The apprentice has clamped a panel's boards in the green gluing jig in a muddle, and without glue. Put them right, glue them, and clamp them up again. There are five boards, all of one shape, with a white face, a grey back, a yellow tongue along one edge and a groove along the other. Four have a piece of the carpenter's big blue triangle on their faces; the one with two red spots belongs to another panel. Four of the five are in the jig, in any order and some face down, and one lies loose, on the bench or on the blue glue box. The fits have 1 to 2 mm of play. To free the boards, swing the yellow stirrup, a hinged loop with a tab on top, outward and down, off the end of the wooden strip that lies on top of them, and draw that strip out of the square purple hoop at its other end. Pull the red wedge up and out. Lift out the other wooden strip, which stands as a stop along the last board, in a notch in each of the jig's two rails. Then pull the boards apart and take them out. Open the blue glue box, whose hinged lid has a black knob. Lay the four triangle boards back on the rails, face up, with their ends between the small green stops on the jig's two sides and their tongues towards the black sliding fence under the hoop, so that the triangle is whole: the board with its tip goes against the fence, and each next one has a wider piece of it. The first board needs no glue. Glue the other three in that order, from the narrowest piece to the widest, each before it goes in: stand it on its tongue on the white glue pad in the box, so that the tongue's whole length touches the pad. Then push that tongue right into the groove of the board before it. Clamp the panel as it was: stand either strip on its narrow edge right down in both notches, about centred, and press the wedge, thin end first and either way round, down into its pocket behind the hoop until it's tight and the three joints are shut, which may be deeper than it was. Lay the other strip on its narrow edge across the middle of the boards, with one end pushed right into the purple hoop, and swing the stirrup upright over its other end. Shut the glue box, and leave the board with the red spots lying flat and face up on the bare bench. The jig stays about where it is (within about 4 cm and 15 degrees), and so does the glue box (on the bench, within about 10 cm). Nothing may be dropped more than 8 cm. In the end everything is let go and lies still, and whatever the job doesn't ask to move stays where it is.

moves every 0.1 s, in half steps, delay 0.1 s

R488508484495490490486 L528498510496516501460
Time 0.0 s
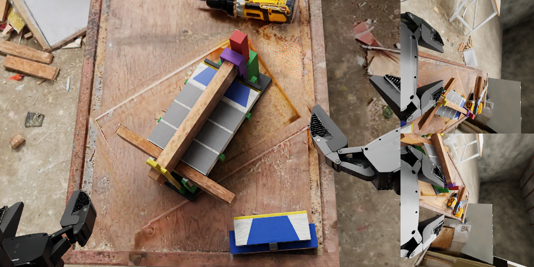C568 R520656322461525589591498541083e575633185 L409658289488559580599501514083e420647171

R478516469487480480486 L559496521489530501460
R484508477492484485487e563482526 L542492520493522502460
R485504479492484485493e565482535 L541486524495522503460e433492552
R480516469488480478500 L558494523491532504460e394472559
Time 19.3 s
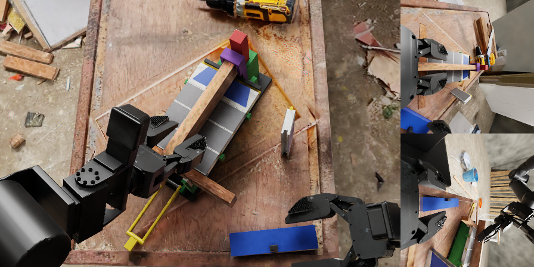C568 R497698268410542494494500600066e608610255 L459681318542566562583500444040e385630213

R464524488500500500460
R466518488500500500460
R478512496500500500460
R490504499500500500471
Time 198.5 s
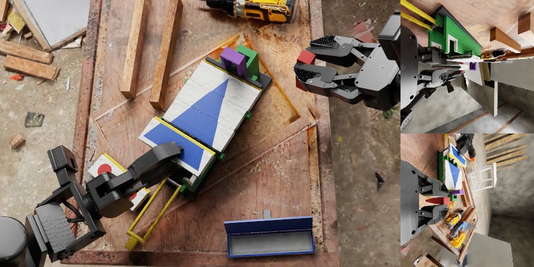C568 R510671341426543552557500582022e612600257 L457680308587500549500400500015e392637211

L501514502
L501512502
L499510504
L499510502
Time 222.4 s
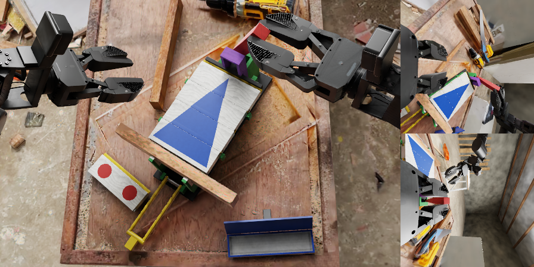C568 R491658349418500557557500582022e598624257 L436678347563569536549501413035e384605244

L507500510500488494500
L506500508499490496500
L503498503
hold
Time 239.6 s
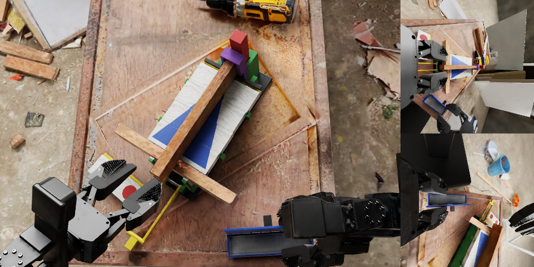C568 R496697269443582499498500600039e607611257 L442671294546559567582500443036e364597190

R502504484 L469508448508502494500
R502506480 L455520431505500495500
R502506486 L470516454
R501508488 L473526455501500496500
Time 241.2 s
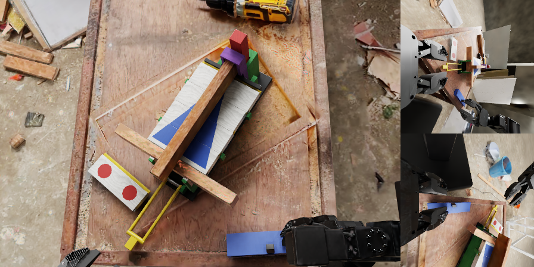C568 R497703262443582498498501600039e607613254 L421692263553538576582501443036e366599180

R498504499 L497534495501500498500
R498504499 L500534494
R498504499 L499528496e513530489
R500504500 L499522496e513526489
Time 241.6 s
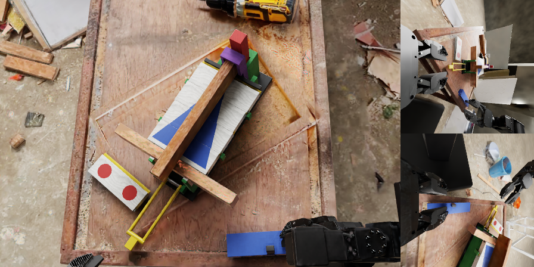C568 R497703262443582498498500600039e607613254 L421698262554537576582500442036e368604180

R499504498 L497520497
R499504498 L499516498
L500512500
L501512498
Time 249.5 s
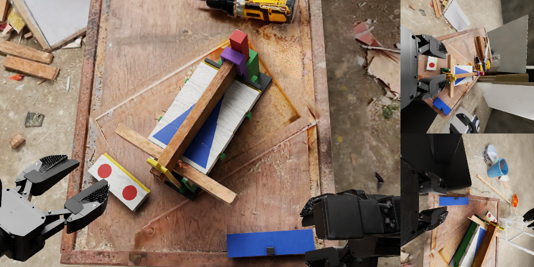C568 R505686268443582499498500600039e614593256 L426658295545563563582500442050e362582185

L495504496
L495504496
L497504497
L497504497
L497504497
L497504497
L497504497
L497504497
L499504498
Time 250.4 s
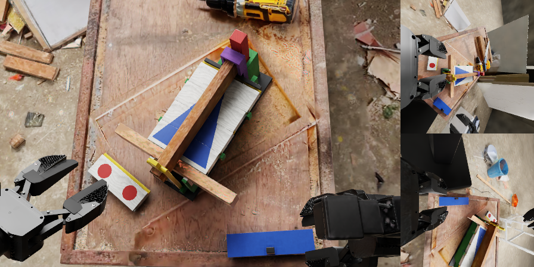C568 R505686268443582499498500600039e614593256 L425658295545563563582500442050e362582185

hold
hold
hold
hold
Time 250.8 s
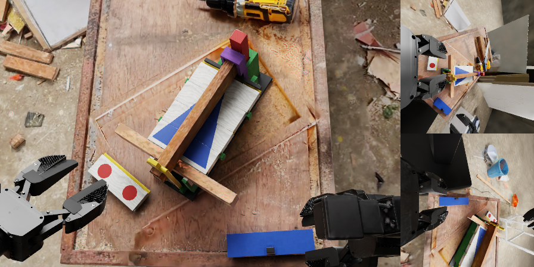C568 R505686268443582499498500600039e614593256 L425658295545563563582500443050e362582185

hold
hold
hold
hold
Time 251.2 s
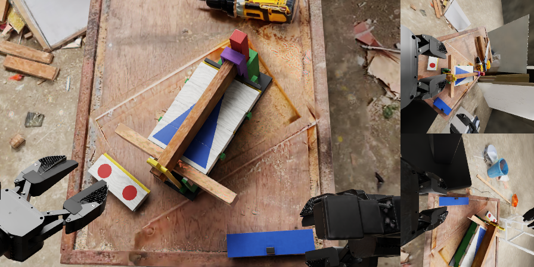C568 R505686268443582499498500600039e614593256 L425658295545564563582500442050e362582185

hold
hold
hold
hold
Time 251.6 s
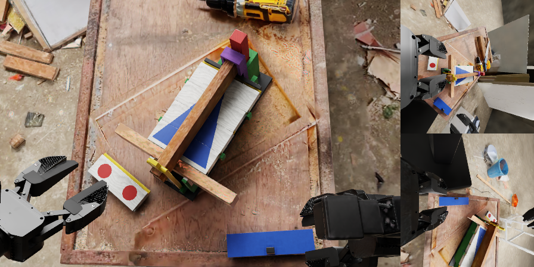C568 R505686268443582499498500600039e614593256 L425658295545564563582500443050e362582185

done
